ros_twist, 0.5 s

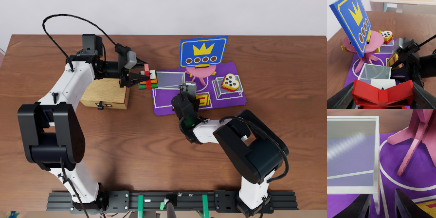R 420 -61 49, 88 -4 -47, -5 -100 -1, 25. L 425 94 209, 12 -96 -27, -99 -13 0, 50. Camera 67 36 793, 35 -1 -94, 0 -100 1

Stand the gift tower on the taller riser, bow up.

right_twist: {linear: {x: -0.001, y: -0.001, z: -0.001}, angular: {x: 0.00, y: -0.01, z: 0.00}}
right_gripper: {position: 0.024}
left_twist: {linear: {x: 0.000, y: 0.000, z: 0.000}, angular: {x: 0.00, y: 0.00, z: 0.00}}
left_gripper: {position: 0.008}
